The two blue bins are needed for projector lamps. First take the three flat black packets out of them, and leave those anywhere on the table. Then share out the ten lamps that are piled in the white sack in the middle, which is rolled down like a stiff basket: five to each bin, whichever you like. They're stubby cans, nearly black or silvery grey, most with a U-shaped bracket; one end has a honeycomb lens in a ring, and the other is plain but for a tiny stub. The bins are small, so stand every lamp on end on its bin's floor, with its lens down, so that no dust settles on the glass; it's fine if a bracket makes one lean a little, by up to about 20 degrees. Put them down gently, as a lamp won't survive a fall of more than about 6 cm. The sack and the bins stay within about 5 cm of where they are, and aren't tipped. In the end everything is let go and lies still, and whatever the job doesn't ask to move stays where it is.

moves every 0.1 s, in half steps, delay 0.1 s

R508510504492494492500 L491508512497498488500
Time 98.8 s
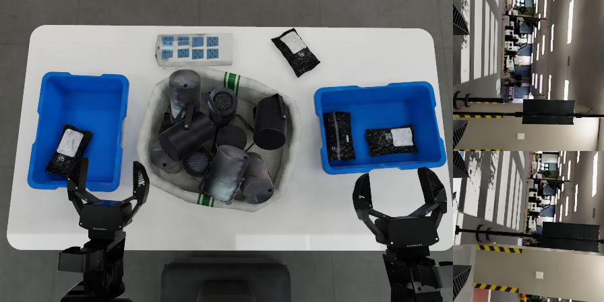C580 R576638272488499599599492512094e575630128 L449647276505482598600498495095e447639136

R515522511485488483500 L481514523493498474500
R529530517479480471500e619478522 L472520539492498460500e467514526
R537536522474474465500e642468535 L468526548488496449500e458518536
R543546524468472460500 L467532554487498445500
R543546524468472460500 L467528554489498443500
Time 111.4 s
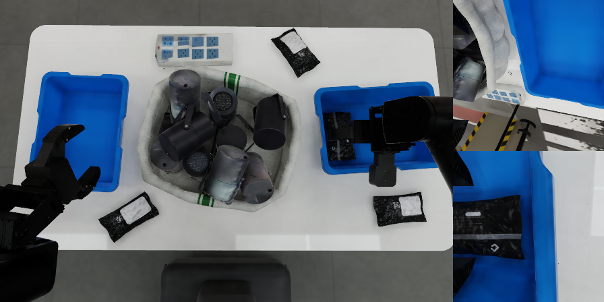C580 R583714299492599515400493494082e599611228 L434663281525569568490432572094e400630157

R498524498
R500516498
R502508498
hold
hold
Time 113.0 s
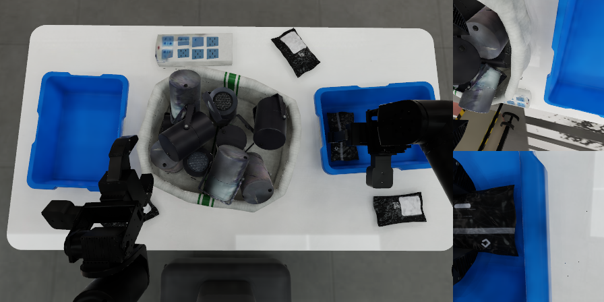C580 R583713298493599515400493493060e601611226 L463669278505567574482428567094e424644162

R500406502 L571518487498494498500
R498392500516502501490 L534510494
R494388492528504501490 L516506497
R486410455528504503490 Le483500517
R475428435526506503490 Le479498521
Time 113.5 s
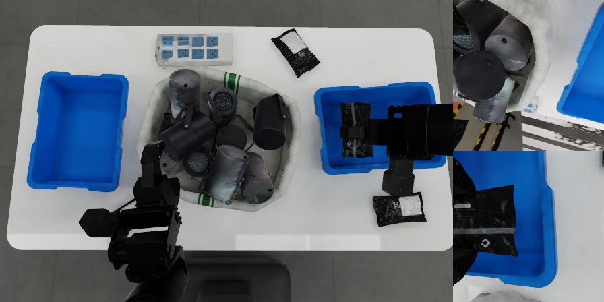C580 R582690296493596527400494496060e614607215 L472671276503568574479429567094e435648163

R465460398514508501490
R456482376504508502490
R453492364500508502490
R455492364498508502490 Le481498517
R454510370494506504490 Le479498519
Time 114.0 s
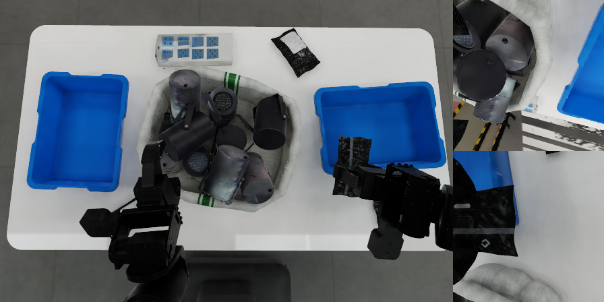C580 R573682270495593537400492505060e629603191 L472671276504568573479429567094e433647165

R458530376490506502490
R474578415480504501490
R484618449470500501490
R497622478474502499490
R498612490482502499490
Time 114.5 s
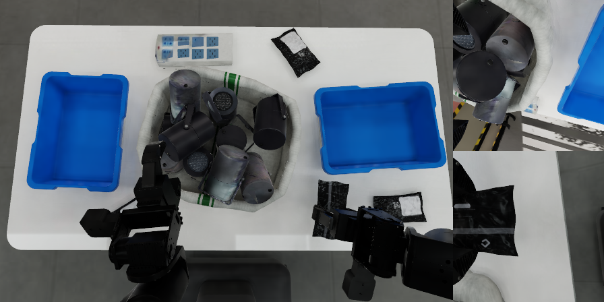C580 R566699247495597522401492510060e628607184 L472671276504568573479429567094e430647167

R500582494490502500490 Le487498515
R500554496 Le487498515
R502534502
R500530500
R500516500
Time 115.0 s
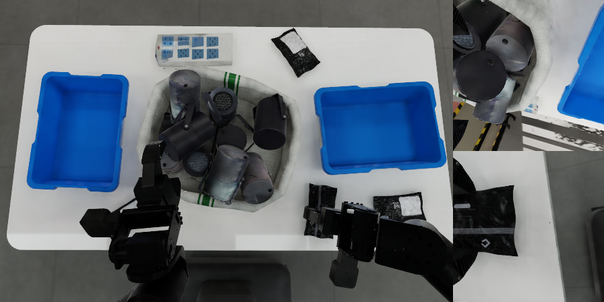C580 R566716247495599516401493511060e621618186 L472671276504568574479429567094e429647168

R500504498
hold
hold
hold
hold
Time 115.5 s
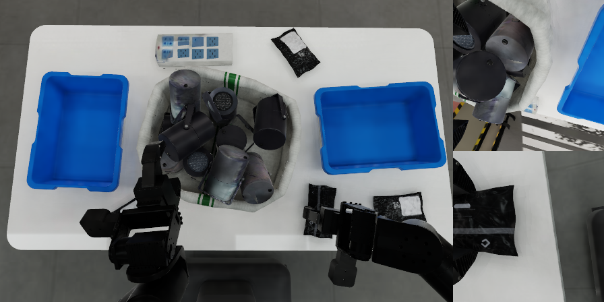C580 R566717247495599516401493512060e620619186 L472671276504568573479429567094e429647169

R500500500500500500535 L501516518
R500500500500500500535 L502530534
R500500500500500500531 L500530538
R500500500500500500515 L500524534
L499520528
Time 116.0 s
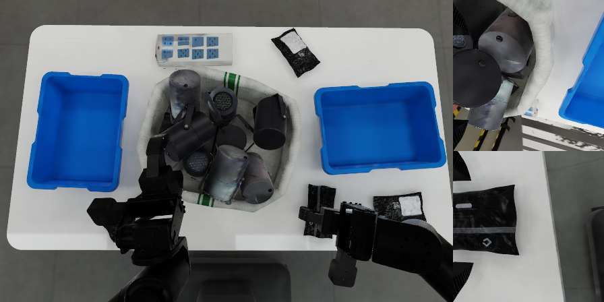C580 R566717247495599516401493511094e620619186 L473678283504568573480429567094e430647172

L499514524
L499514520e497498522
L501514520e495498524
L499506512
L500500506
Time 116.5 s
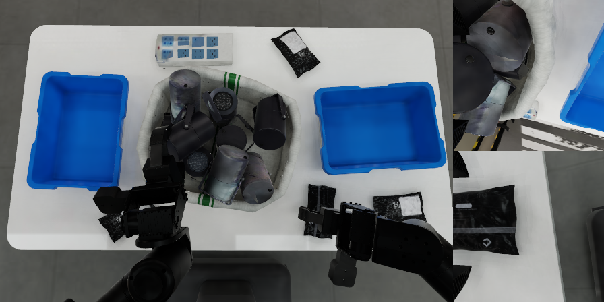C580 R566717246495599516401493511095e620619186 L473681287504568573479429567094e430647176

hold
hold
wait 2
R500480500 L500498500498500500460
R500462500 L500500500498500500460
R498430504 L500498502500500500460
